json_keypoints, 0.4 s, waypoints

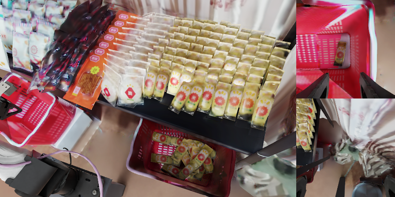R 270 -350 774, 45 1 -89, 1 -100 -1, 90. L 160 690 438, 33 -10 -94, -24 -97 2, 35. Camera 62 17 1022, 39 27 -88, 30 -94 -15
{"right": {"points": [216.4, -351.5, 881.2, 269.5, -295.0, 774.4, 271.0, -404.6, 773.4]}, "left": {"points": [120.2, 701.9, 550.5, 153.4, 663.5, 438.3, 166.5, 717.3, 437.4]}}

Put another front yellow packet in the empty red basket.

{"right": {"points": [216.4, -351.5, 881.2, 269.5, -294.9, 774.5, 270.9, -404.5, 773.5]}, "left": {"points": [129.0, 551.2, 633.6, 174.3, 511.9, 526.0, 184.7, 566.2, 524.8]}}
